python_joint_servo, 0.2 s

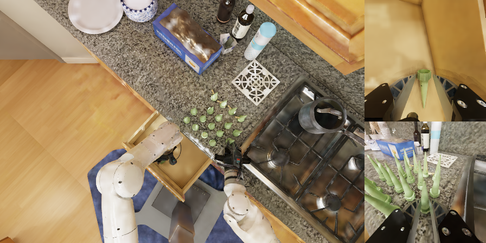R joints -38 -66 21 -106 88 32 -60, 538 79 38, 75 32 -57, 39 -92 0, 17. L joints -5 -51 61 -70 -36 -14 -64, 304 317 -176, -46 -4 -89, -82 40 40, 39. Camera 397 250 952, 13 7 -99, 51 -86 0
right.servo_j([-0.657, -1.155, 0.359, -1.843, 1.530, 0.557, -1.055])
right.gripper.move(0.017)
left.servo_j([-0.087, -0.898, 1.062, -1.223, -0.631, -0.244, -1.117])
left.gripper.move(0.039)

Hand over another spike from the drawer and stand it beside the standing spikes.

right.servo_j([-0.662, -1.157, 0.356, -1.842, 1.527, 0.550, -1.064])
right.gripper.move(0.039)
left.servo_j([-0.082, -0.903, 1.061, -1.223, -0.627, -0.246, -1.113])
left.gripper.move(0.000)
